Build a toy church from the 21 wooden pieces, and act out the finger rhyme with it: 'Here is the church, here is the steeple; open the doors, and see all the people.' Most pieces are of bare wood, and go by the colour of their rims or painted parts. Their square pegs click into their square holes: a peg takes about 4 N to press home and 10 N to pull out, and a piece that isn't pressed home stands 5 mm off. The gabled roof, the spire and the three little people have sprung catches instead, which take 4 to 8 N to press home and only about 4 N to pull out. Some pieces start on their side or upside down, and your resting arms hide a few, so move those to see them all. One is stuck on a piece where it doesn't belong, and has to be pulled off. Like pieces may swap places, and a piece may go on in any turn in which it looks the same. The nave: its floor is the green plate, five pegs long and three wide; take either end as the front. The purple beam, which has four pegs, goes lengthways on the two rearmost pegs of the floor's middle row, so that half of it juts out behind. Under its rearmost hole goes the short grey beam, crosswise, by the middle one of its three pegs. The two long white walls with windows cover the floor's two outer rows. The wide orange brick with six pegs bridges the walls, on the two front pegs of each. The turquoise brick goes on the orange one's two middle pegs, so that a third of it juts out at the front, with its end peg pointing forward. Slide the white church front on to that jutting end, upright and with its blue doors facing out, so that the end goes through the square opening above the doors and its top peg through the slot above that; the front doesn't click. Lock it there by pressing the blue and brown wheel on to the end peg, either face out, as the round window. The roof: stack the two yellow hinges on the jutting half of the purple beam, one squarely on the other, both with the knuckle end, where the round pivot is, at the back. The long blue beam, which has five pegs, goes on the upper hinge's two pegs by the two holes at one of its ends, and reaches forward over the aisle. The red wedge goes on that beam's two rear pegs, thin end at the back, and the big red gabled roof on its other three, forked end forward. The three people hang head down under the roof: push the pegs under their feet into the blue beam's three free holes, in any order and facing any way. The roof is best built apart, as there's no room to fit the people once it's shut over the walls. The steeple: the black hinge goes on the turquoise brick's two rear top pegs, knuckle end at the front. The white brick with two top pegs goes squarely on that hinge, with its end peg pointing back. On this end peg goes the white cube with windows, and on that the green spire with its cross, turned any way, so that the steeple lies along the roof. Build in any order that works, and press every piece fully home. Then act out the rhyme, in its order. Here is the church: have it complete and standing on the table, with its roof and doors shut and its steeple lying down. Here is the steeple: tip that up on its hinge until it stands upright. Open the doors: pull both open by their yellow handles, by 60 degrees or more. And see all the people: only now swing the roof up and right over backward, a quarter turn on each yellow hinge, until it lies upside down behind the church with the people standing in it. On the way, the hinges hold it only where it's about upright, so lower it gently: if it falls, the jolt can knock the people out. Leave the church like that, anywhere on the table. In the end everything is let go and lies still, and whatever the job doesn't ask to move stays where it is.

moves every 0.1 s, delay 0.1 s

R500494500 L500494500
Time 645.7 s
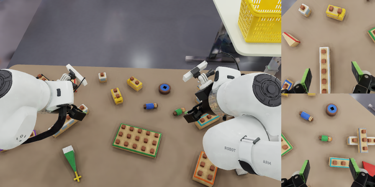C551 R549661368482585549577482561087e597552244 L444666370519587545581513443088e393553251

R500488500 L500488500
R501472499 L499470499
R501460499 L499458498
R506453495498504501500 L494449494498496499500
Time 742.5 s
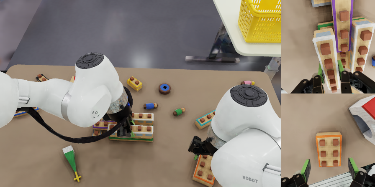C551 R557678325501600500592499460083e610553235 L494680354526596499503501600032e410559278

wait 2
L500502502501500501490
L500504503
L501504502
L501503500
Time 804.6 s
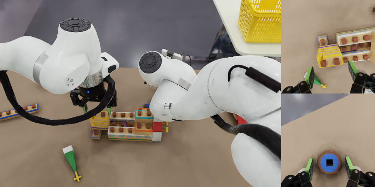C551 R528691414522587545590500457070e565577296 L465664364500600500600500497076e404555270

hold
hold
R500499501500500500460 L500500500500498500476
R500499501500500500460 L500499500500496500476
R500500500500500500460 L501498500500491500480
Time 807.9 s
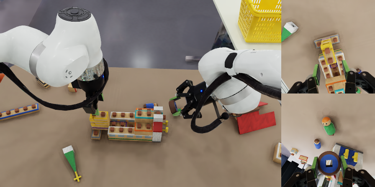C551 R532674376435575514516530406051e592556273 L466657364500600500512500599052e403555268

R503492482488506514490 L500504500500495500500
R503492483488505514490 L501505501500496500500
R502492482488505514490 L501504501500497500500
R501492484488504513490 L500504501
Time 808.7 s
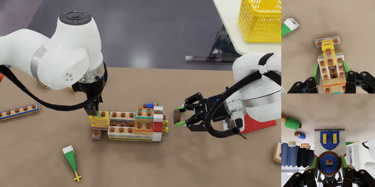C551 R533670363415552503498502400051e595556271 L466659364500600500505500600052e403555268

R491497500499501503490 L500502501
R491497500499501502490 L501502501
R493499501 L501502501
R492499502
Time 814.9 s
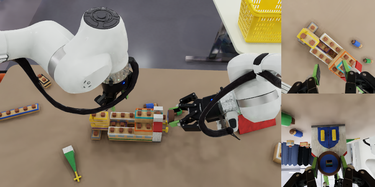C551 R528669362414550503496500400051e595556272 L484649363500599515565489575052e405555267

L518488502504517503500
L518488501504517504500
L519488501504517504500
L518488502504518504500
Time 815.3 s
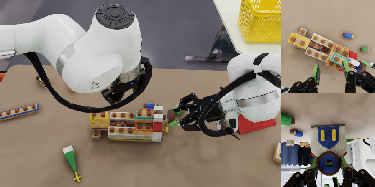C551 R528669362414550503496500400051e595556272 L493643363501598522584488553052e407555267

L518488502504518504500
L518487502504517505500
L519487501503517505500
L519487502503517505500
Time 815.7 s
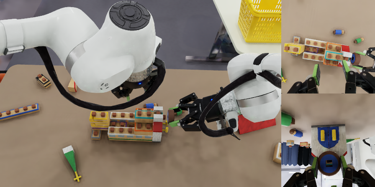C551 R528669362414550503496500400051e595556272 L500637363501596528596491528052e408556268

L518487502504517505500
L516489501504515506500
L516490501503514505500
L511493503502510504500
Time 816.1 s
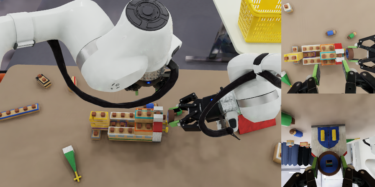C551 R528669362414550503496500400051e595556272 L506633362501595532600496507052e410556269

L507496503501506502500
L502499501
hold
hold
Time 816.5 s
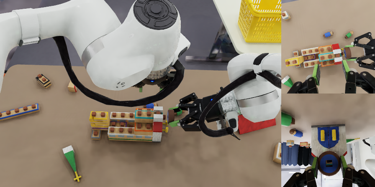C551 R528669362414550503496500400051e595556272 L509630363501594534600500497052e411557270

hold
L498502501500502501500
L496503500499504502500
L491506500498509503500
L487508500497513504500
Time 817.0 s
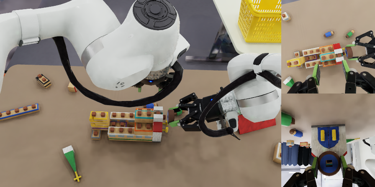C551 R528669362414550503496500400051e595556272 L509631363501594534600502494052e411557270

L483510500496515504500
L482511500496517505500
L482511499496518505500
L482511500496517504500
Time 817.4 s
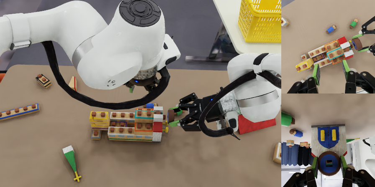C551 R528669362414550503496500400051e595556272 L502635363500596528595509469052e409556269

L482511499496517503500
L482511500496518504500
L482511499496518504500
L483511500495517503500
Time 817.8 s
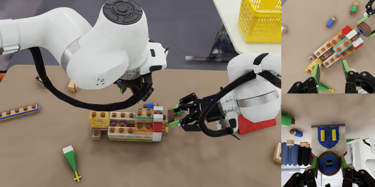C551 R528669362414550503496500400051e595556272 L495640364500597523584513448052e407555267

L482511499495517503500
L481510500496518503500
L482510499496518503500
L482511499496518502500
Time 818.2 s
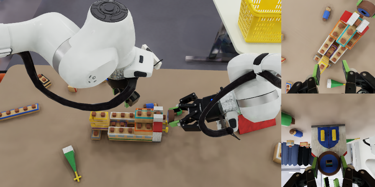C551 R528669362414550503496500400051e595556272 L487645364500599517564513425052e406555267

L482511499496518502500
L482511499496518502500
L482510499496518501500
L482511500495518501500
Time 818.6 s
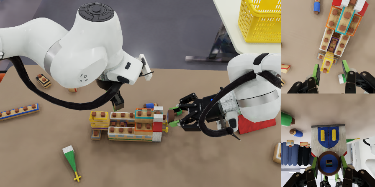C551 R528669362414550503496500400051e595556272 L479649364500599511541510409052e405555267

L481511500495518501500
L482510499496518501500
L484511500496516500500
L486510500497514500500
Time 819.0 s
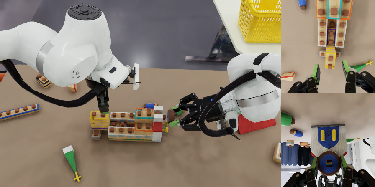C551 R528669362414550503496500400051e595556272 L472654364500600505516505401052e404555268

L490507500498510500500
L494507499498507500500
L496508499498505500500
L496508501499504499500
